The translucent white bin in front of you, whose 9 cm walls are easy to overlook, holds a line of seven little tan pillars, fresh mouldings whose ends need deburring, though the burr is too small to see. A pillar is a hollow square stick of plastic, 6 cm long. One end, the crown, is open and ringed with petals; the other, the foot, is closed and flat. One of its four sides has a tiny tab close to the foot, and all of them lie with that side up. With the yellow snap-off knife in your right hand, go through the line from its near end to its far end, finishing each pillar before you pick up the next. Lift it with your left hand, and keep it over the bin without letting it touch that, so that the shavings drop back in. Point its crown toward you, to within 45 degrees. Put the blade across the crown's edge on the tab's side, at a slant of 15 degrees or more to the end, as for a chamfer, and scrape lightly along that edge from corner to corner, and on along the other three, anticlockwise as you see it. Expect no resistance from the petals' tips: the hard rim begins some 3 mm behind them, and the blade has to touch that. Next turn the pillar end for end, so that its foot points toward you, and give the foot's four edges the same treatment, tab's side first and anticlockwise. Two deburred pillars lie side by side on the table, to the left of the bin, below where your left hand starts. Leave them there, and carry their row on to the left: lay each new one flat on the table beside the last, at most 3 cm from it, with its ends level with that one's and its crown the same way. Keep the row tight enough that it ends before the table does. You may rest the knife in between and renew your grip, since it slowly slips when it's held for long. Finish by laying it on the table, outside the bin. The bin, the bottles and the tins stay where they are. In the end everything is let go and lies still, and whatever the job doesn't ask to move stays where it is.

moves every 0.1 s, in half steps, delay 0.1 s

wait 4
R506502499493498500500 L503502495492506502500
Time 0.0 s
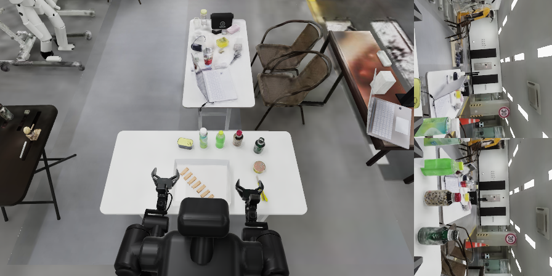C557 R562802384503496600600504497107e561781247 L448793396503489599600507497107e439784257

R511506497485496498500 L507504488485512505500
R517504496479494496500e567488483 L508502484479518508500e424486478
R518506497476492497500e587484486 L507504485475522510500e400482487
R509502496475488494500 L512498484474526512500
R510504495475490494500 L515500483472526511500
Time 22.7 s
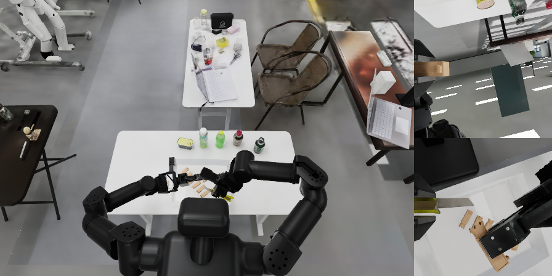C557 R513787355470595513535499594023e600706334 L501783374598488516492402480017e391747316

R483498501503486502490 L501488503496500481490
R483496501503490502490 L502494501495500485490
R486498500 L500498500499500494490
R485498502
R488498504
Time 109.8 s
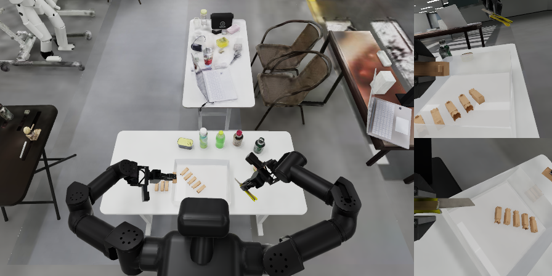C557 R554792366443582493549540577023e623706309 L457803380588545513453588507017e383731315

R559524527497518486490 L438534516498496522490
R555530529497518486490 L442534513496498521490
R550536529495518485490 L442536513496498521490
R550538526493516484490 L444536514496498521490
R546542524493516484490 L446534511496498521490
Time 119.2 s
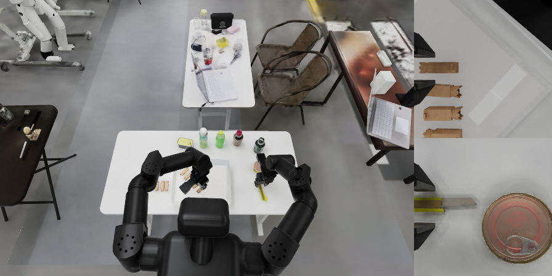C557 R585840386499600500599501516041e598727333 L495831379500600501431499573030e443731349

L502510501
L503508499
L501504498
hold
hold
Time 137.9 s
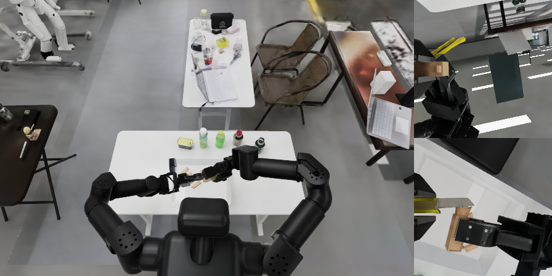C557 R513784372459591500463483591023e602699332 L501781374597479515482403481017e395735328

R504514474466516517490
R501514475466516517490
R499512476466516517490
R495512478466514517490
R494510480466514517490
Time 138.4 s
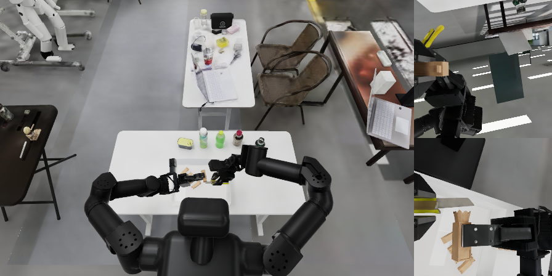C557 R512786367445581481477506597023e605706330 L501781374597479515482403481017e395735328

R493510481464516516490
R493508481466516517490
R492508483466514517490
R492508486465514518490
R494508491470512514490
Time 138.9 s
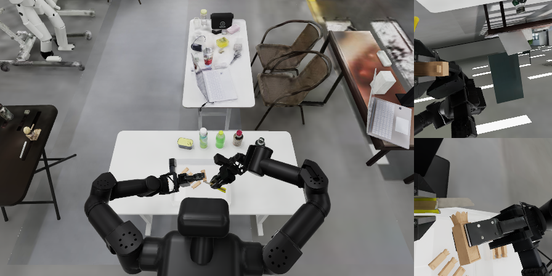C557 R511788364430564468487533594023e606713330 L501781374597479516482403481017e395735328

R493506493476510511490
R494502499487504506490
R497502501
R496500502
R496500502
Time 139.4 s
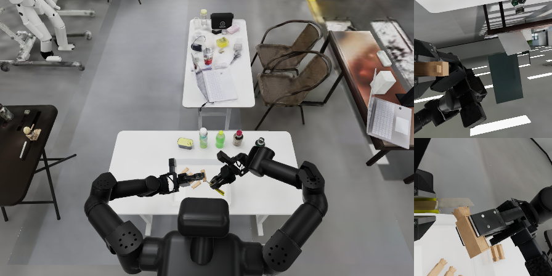C557 R510789364426558465490542590023e605717330 L501781374597479516482403481017e395735328

R499500502
R502498501 L502498497
L502498497
L502498497
L502498497
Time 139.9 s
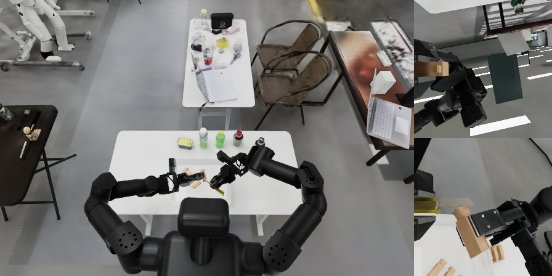C557 R510789364426557464489542590023e604717331 L500781375596479516483403481017e395735328

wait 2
R496500500
R489500498
R485502498
R483502497
R485502498
R485502498
R485502498
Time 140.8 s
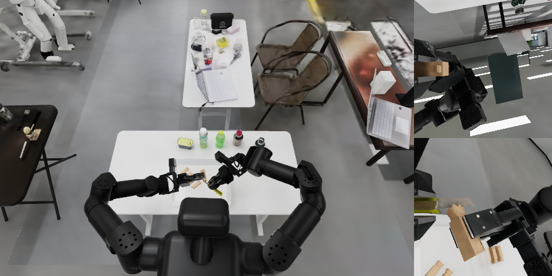C557 R507789364426557464489542590023e603717332 L501781374597479516482403481017e395735328

R484502499
R489500491
R493496481
R500490467 L498502503
R504486463 L498502503
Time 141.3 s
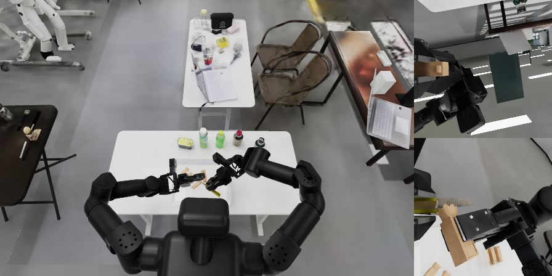C557 R505789361426557465490542590023e603717331 L501781374597479515482403481017e395735328

R504490474 L498502503
R502496485504504493490 L498502503542490508490
R502500489511508483490 L498502503586480513490
R501496487513508482490 L498498499599478515490
R500494486513508482490 L499500497599478515490
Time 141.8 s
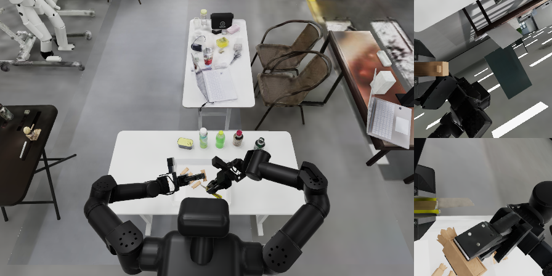C557 R506789358430566474499536593023e606714329 L501781375597480515494425434017e395738326

R502496485513508480490 L499502497599478515490
R501494487513506480490 L499506497596478515490
R500490488514506481490 L498508499598478516490
R500490488514506481490 L499508502598478516490
R501490491512506481490 L498506503588480515490
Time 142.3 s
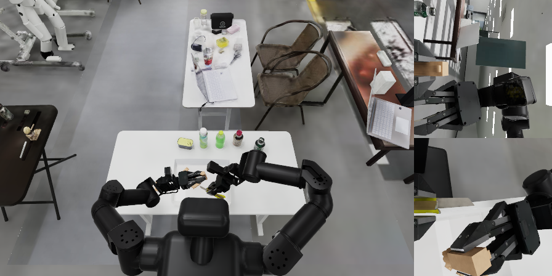C557 R507789356442581489513523597023e606708330 L501781373597480515517509402017e400746326

R498492492506502490490 L496502507559486508490
R499494494507502488490 L496498510567484509490
R504496498511508483490 L500498504577482513490
R498494496509502489490 L497494512567484509490
R498494496507502488490 L493492515572482509490
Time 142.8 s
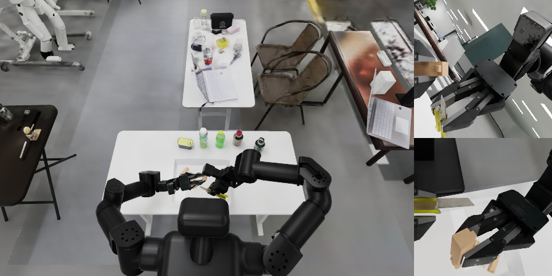C557 R508788357452588499521512597023e603704332 L502782373597481514523564427017e402748326

R499498497505502492490 L493492515552486507490
R497496498507502488490 L496486510565484505490
R502498501511508483490 L498494503591480512490
R496496502511506483490 L498486503602478514490
R496498502508504486490 L499484502600478513490
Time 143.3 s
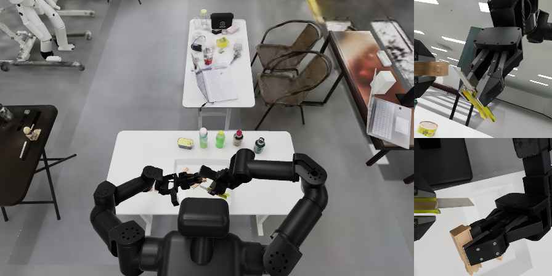C557 R509787358464593509528501596023e599701334 L501782375597482516520598493017e397747322

R497498501504500493490 L499488497558488505490
L500492496513498498490
R500500496 L499496502
R499502494 L499496502
R499502494 L499496502
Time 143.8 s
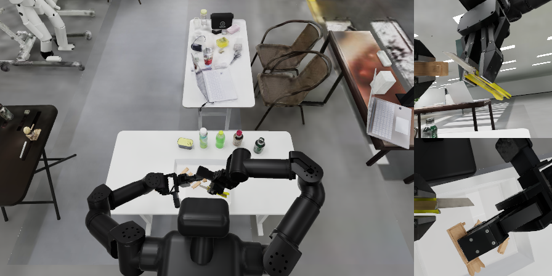C557 R508787359467594512529498596023e596700336 L501781374597480516517597518017e394747319

R500502496 L499496502
R500502496
hold
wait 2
R501498506
R504496512
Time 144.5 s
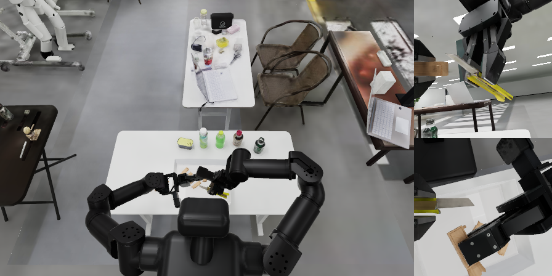C557 R508787358467594511528499596023e596699336 L501781374597480516517597518017e394747319

R504494519
R504494519501500498490
R502496513
R501496510
R502494513
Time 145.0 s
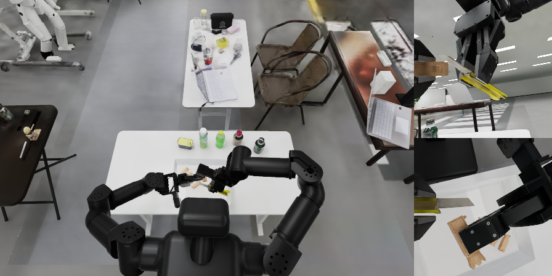C557 R509786361468594511528499596023e596699336 L501781374597480516517597518017e394747319

R502494513
R502496513
R502496513
R502496508
R500496504
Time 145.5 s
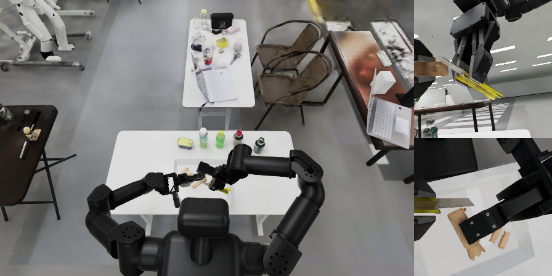C557 R510786363468594511528499596023e596698336 L501780374597480516517597518017e393747319

R500498504
R500498504
R500498504
R500498504
R500498504
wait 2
R500502504
R501508506
R501512506
R504514505
R505516503
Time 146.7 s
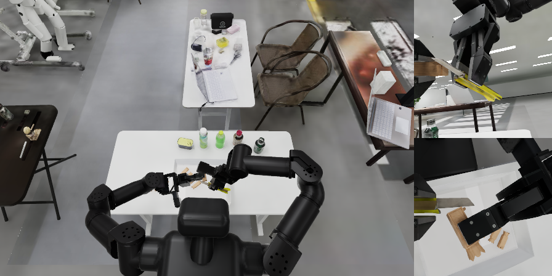C557 R510787364467594511528498596023e596699336 L501780374597480516517597518017e393747319

R507516504
R506518506503498502490
R506520509508494505490
R505520503515486514490
R503518499519482519490
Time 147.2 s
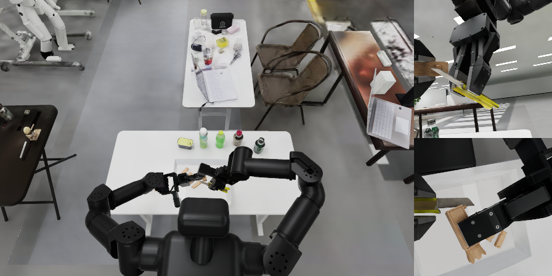C557 R510790367462591517522491597023e599702334 L501780374597480516517597518017e393747319

R503520488516480519490
R501520484516478519490
R503520488515478521490
R504520490515478521490
R503518495516478519490
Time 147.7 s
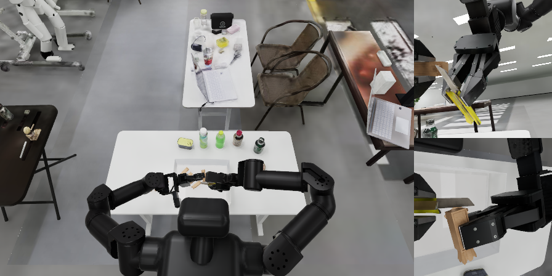C557 R509792368441577524504474596023e609709326 L501780374597480516517597518017e393747319

R502518497516478519490
R503516502516478519490
R502516504516480519490
R500512507516480519490
R499512506516478519490
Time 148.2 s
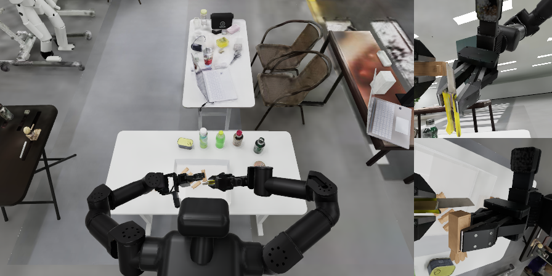C557 R507793371423560523491455589023e614716321 L501780374597480516517597518017e393747319

R501512503507488511490
R497512501503492507490
R490502501506490509490
R493504503506490509490
R494502501501496506490
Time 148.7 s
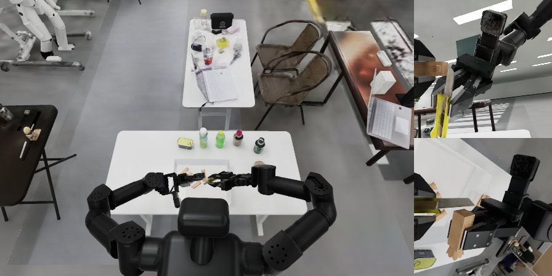C557 R507793374416551519486446583023e613720322 L501780374597480516517597518017e393747319

R494500501
R493498500
R494498499
R494498499
R493496500
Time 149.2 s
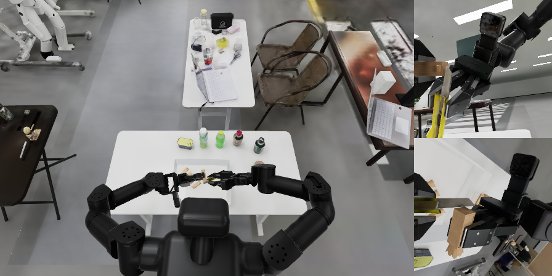C557 R506793374416550519487446583023e612720323 L501780374597480516517597518017e393747319

R493496500
R496496500
R496496500
R496496500
R496496500
R496496500
R497496501
R498496499
R502496501
R506496501
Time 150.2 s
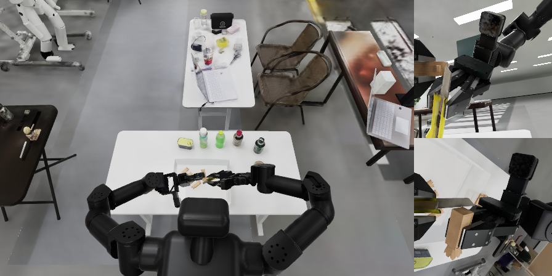C557 R506793374416550519487447584023e612720323 L501780374597480516517597518017e393747319

R512496503
R516496505
R519496507
R519498507
R524498508500500493490
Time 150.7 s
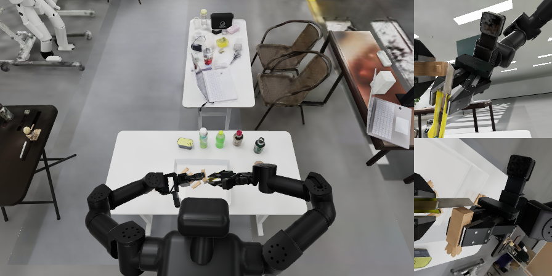C557 R507792374415550518486447584023e613719322 L501780374597480516517597518017e393747319

R525498509500500486490
R524498499497500475490
R522500490497500467490
R518494486497498463490
R517494484495496462490 L498498503
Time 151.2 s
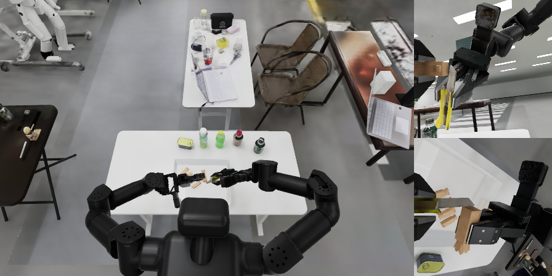C557 R513791373429568516475454585023e613712322 L501781374597480516517597518017e393747319

R512488489497496463490 L498498503
R510488492497496463490 L498498503
R506486494497496463490 L498498503
R504484500497496463490
R500486504497494467490
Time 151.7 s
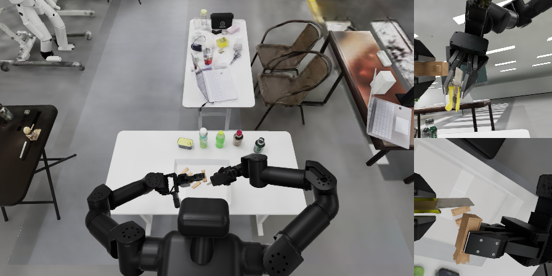C557 R515788372454588512460468586023e607701328 L501781374597480516517597518017e393747319

R496488510498496473490
R498496511501498484490
R497500508501498494490
R504508505
R504508505
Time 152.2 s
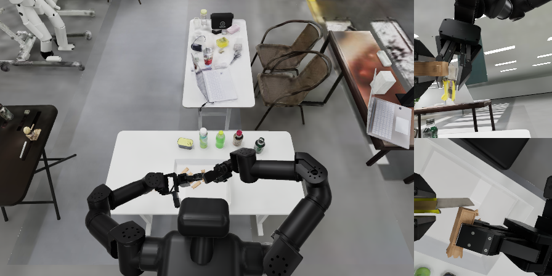C557 R513786374464593511455473585023e600696333 L500781374597480516517597518017e393747319

R503508502
R505508503
R506508501
R506506501 L504498498
R506506501 L504498498
R506506501
R506506501
R503504502
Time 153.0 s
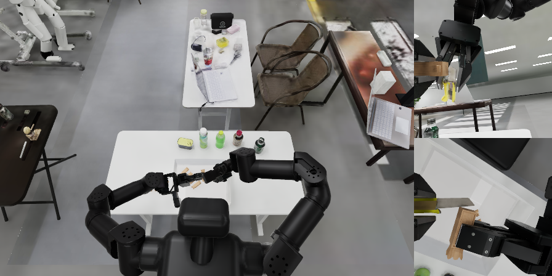C557 R513787374465593511455473585023e600696333 L500780374597480516517597518017e393747319

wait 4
R500496500
R498492499499502502490
R497488498
R497482498
R494480499
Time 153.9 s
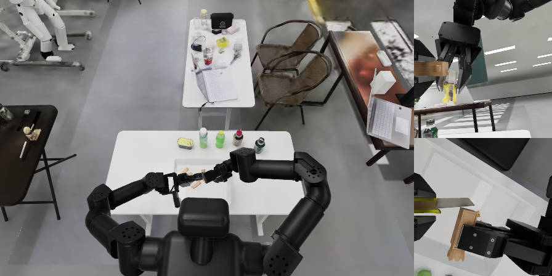C557 R514786374465593510456474586023e600696333 L501780374597480516518597518017e394747319

R494480499
R492482497495502504490 L497504501
R493484496489504507490 L497504501
R500494488481510512490
R504504482472514515490
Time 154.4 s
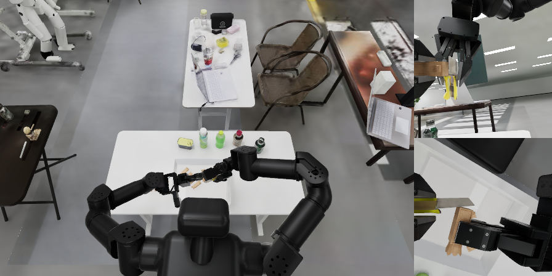C557 R513784373462592504460479589023e601697332 L501780374597480516518597518017e394747319

R505510477466514517490
R503512476466516517490
R499510476466516517490
R498510477466516517490
R495510478468516518490
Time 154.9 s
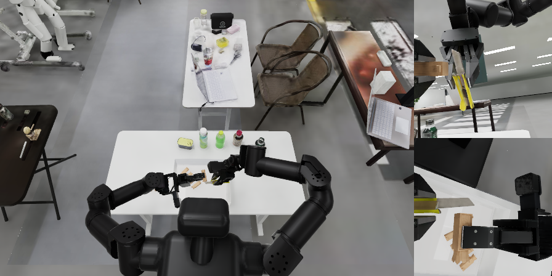C557 R513786367448584484475503597023e604703330 L501780374597480516517597518017e394747319

R494508480468514518490
R493508481465514518490
R491506485465516518490
R491508485466516517490
R490506486466514517490
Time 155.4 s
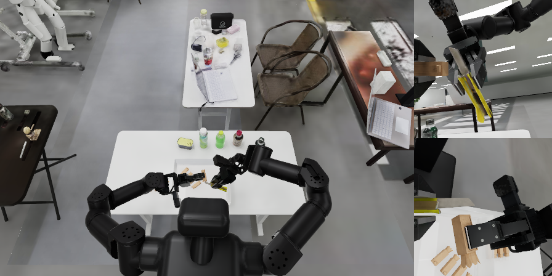C557 R511788364433568470486528595023e605710330 L501780374597480516517597518017e394747319

R492504490472512515490
R493504496476510511490
R496502500487504506490
R496502502
R494498501
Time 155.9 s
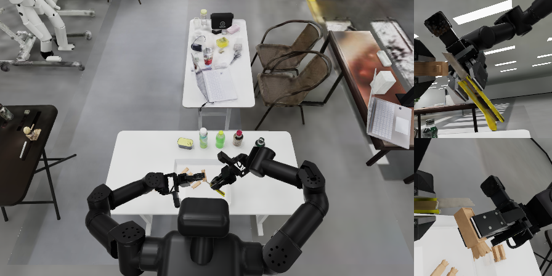C557 R511789364426558465491542590023e605715330 L501780374597480516517597518017e394747319

R496498502
R498496503
R499496502
R499496502
R499496502
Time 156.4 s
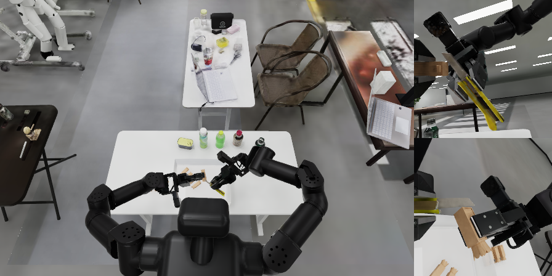C557 R510789364426557464490543590023e604715331 L500781374597480516517597518017e393747319

R499496502
R499496502
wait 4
R496500500
R489502498
R485504498
R485504498
R485504498
R485506498
R485506498
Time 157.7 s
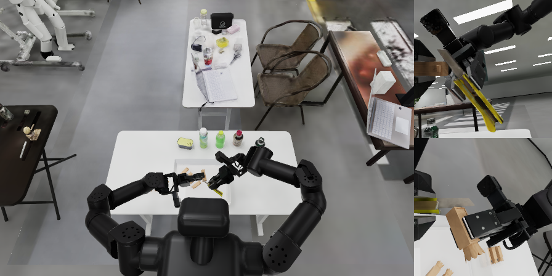C557 R507789364426557464489542590023e603716332 L500781374597480516517597518017e393747319

R486506496
R490502489
R494498480
R500492467 L489502503499498509490
R505490461 L475506506498498518490
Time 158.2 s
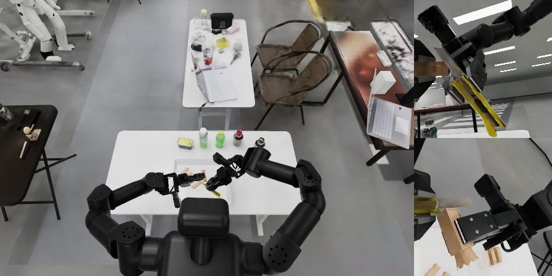C557 R505789360426557465490542590023e604715331 L501781374597482516515597517017e392745318

R518494464502502497490 L456508510497498524490
R527498468505504492490 L448512512495498530490
R533498473507504488490 L437518515495498530490
R534496479508504486490 L431520516496500528490
R526498485505504492490 L448518515497498520490
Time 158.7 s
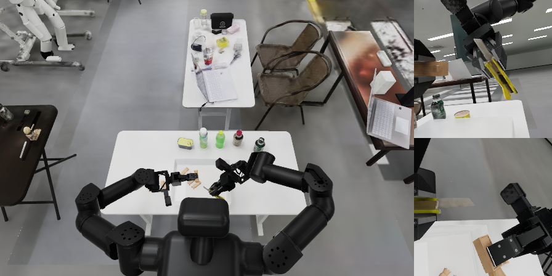C557 R511788354429564471497537593023e610712326 L488785375599507515491599513017e386738316

R521498489504502493490 L447520517498498518490
R524500489505504489490 L438530513497498520490
R525498490507504488490 L426530520498496522490
R522496490506504490490 L428532517498498522490
R522498490506504490490 L428532517498498522490
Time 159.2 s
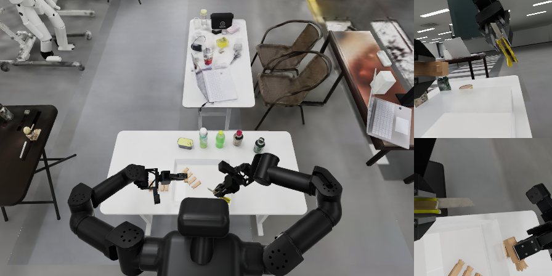C557 R517787353433571478504532595023e614709321 L474792377596523515475596511017e383733314

R521496492505502492490 L427534516496498521490
R516498493501502494490 L449522513499498513490
R515500495503502492490 L448522515499498513490
R519500493506502490490 L439530511498498518490
R520498494506504490490 L428534517496496521490
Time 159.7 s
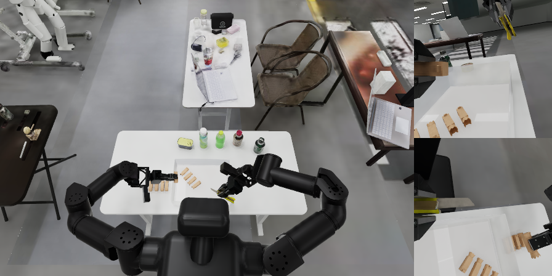C557 R521786353438577484509527596023e617706318 L459799379591538514461592508017e382731314

R513498494504502493490 L449524513498498515490
R513498494504502493490 L451524514499498513490
R518500494505504492490 L443532512498498518490
R519498496504504490490 L432536514496498521490
R513500494503502492490 L453522511499498513490
